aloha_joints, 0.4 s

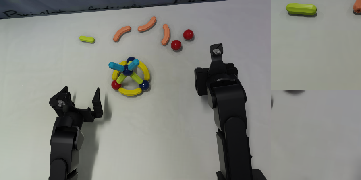R joints -19 4 11 -91 -6 1 67, 526 -137 72, 66 13 -74, 22 -98 3, 55. L joints -5 -5 2 106 5 0 -33, 434 240 65, 93 2 -38, 2 -100 -1, 99. Camera 288 -26 752, 23 14 -96, 10 -99 -12
[-0.093, -0.088, 0.030, 1.845, 0.080, 0.008, -0.568, 0.99, -0.338, 0.068, 0.192, -1.594, -0.112, 0.011, 1.174, 0.55]

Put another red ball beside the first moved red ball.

[-0.092, -0.093, 0.034, 1.846, 0.085, 0.005, -0.571, 0.99, -0.508, -0.007, 0.268, -1.353, -0.154, 0.096, 1.147, 0.56]
